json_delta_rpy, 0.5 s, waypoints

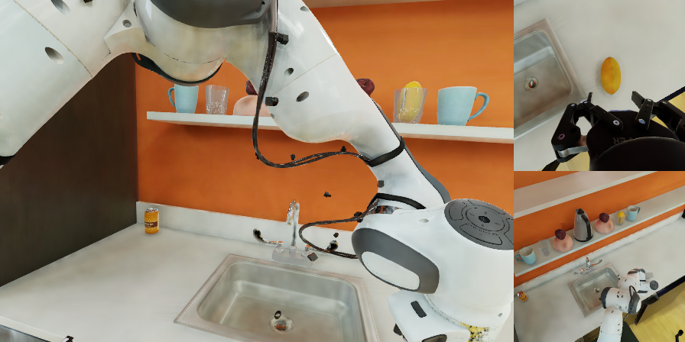R 363 -580 190, 42 -19 -89, -45 -89 -2, 87. Camera -90 -349 576, 95 25 -16, 27 -96 5

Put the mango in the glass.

{"arm": {"position": {"x": 23.5, "y": -17.0, "z": -53.4}, "rotation": {"roll": -1.3, "pitch": 0.1, "yaw": -0.5}}}
